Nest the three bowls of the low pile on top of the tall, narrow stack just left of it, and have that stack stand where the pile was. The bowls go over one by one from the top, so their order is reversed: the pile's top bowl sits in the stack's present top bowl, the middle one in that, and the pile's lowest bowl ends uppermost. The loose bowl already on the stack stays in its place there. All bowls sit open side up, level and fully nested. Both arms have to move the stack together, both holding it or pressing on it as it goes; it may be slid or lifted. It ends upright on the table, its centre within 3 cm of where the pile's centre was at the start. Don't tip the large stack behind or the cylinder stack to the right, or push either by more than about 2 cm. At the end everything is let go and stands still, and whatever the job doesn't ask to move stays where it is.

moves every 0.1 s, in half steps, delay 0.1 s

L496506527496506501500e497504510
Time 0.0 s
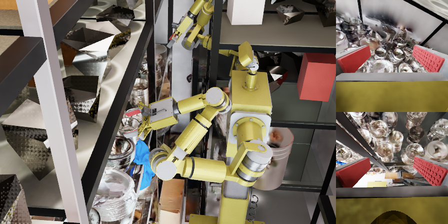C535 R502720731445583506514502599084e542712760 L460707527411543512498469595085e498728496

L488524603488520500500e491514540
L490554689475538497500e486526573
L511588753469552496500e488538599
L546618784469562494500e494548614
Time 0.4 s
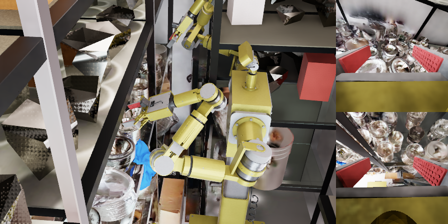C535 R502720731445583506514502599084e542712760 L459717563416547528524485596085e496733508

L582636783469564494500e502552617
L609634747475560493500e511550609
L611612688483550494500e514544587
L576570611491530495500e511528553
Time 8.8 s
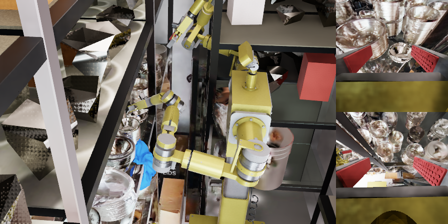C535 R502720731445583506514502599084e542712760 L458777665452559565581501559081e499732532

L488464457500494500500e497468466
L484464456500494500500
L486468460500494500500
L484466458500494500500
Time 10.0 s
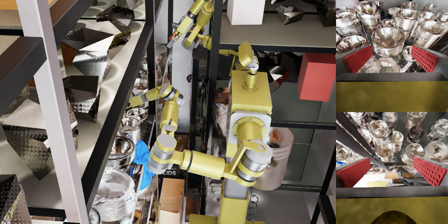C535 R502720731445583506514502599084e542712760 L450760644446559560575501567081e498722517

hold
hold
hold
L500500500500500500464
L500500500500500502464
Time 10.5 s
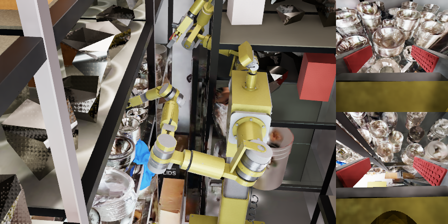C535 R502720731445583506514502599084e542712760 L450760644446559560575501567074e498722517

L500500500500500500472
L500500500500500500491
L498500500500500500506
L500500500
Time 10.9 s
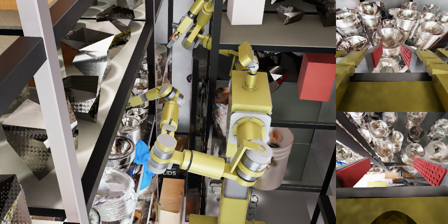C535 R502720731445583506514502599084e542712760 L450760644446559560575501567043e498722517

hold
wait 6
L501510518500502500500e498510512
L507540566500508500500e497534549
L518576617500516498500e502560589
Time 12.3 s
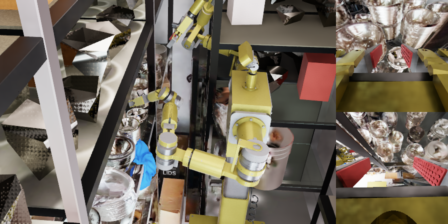C535 R502720731445583506514502599084e542712760 L458783680456559568584501554043e501739542

L518522528e509518521
L503506504
hold
hold
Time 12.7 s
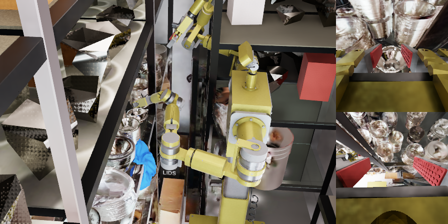C535 R502720731445583506514502599084e542712760 L461786684458559569586500552043e504742547

hold
L500502500
L500504502
L500504502
L500504500
L500504500e500484500
L500506500e500480500
L496504499
L498504500
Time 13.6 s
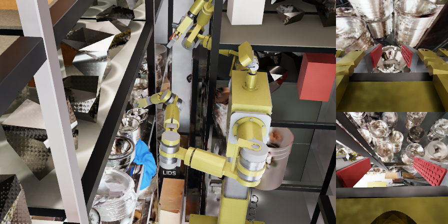C535 R502720731445583506514502599084e542712760 L461787684458559569586500552043e503741547

L500506500
L500506500
L500504502
L500504502e500486502
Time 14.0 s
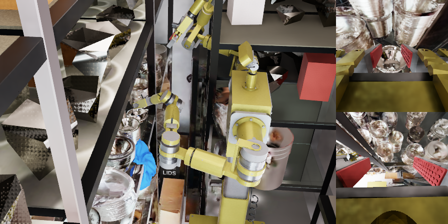C535 R502720731445583506514502599084e542712760 L461788685458559569586500552043e503741547

L500506500e500484502
L498504498
L498504500
L500506500
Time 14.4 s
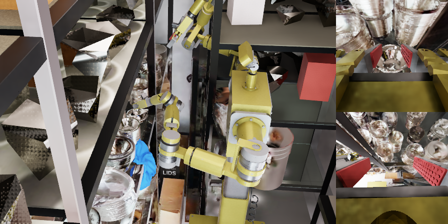C535 R502720731445583506514502599084e542712760 L460789685458559569586500552043e504740547

L500506502
L500504502
L500506500
L500506500e500488502
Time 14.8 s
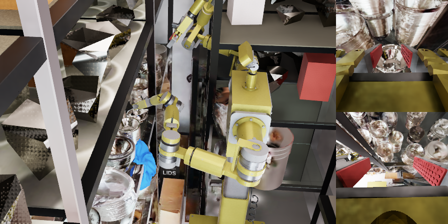C535 R502720731445583506514502599084e542712760 L460790685458559569586500552043e504740548

L500504500e500486502
L498504500
L500506500
L500506500
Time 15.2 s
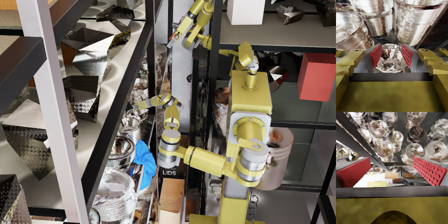C535 R502720731445583506514502599084e542712760 L460791685458559569586500552043e504739548

L498504500
L500504500
L500506500
L500506502e503490504
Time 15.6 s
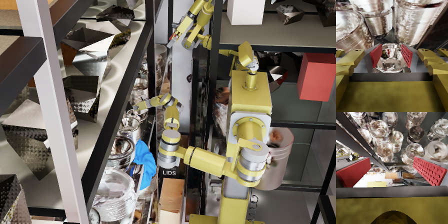C535 R502720731445583506514502599084e542712760 L460792685458559569586500552043e504739548

L500506502498500502500e503488504
L498504500
L500504500
L500504500
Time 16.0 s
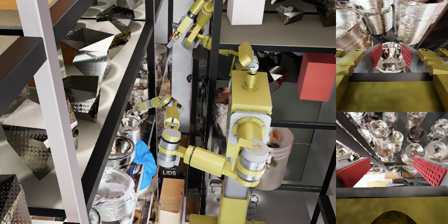C535 R502720731445583506514502599084e542712760 L460793685458559569586501552043e504738548

L500506500
L500506500
L500506500
L500504502
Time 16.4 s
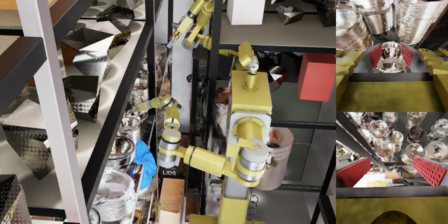C535 R502720731445583506514502599084e542712760 L460794685457559569586501552043e504739548

L500504502
L498506500
L500506500
L500506500e500490502
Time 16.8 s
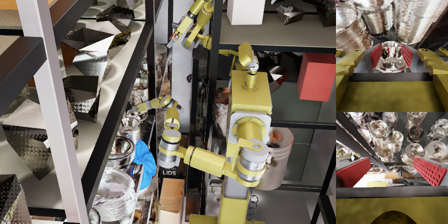C535 R502720731445583506514502599084e542712760 L460794685457559569586501552043e504739549

L500506502e500490502
L498504500
L500504500
L500504500
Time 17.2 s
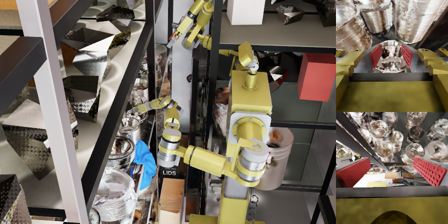C535 R502720731445583506514502599084e542712760 L460796686457559569586501552043e504738549

L500504500
L500504500
L500506500
L500506500
L500506500
L500506500
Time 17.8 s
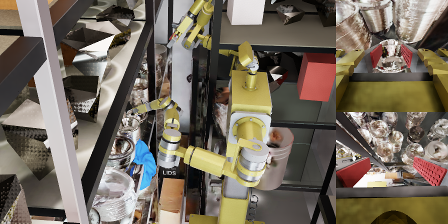C535 R502720731445583506514502599084e542712760 L460797686457559569586501552043e504739549

L500506500
L500504500
L500504500
L500506502
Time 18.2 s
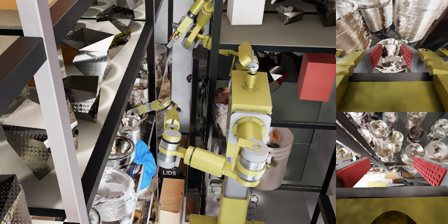C535 R502720731445583506514502599084e542712760 L460798686458559569586501552043e504740549

L500506500
L500506500e500492502
L500506500e500492502
L498504500
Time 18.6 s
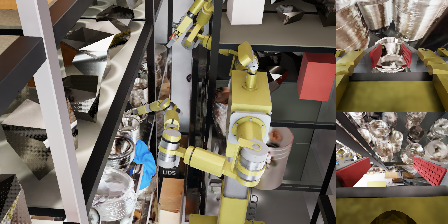C535 R502720731445583506514502599084e542712760 L459799686457559569586501552043e504740549

L500504500
L500506500
L500506500
L500506500
L500504500
